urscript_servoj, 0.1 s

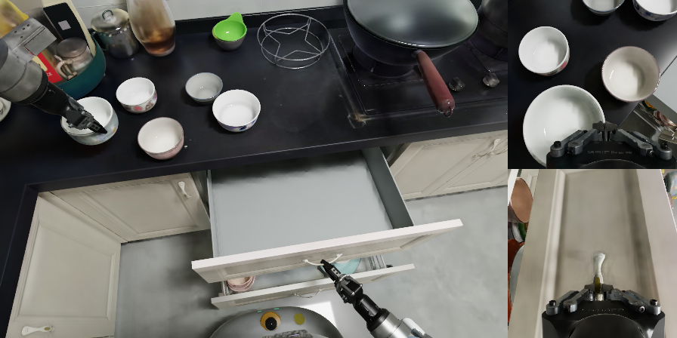R joints -127 42 29 125 -65 -1 33, 256 -167 -196, 86 50 -15, 17 0 99, 11. L joints 84 71 -27 -68 -96 27 71, 560 330 126, 19 -19 -96, -76 -65 -3, 5. Camera 139 51 625, 48 -7 -87, -14 -99 0
servoj([-2.2150, 0.7287, 0.5005, 2.1761, -1.1315, -0.0214, 0.5814]) # right
rq_move(227) # right
servoj([1.4593, 1.2405, -0.4685, -1.1837, -1.6789, 0.4681, 1.2478]) # left
rq_move(243) # left

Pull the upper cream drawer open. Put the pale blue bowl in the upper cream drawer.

servoj([-2.2159, 0.7274, 0.5011, 2.1764, -1.1305, -0.0212, 0.5814]) # right
rq_move(255) # right
servoj([1.4227, 1.2411, -0.4632, -1.2366, -1.6793, 0.4577, 1.2333]) # left
rq_move(255) # left
